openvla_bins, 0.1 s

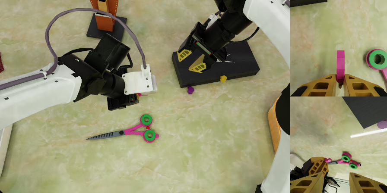R 110 -89 665, -54 49 68, 77 61 18, 30. L -29 -4 703, 48 19 86, 14 95 -29, 9. Camera 707, 4 -42 -91

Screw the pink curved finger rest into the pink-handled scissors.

122 130 128 109 128 151 77 129 128 128 128 127 126 0
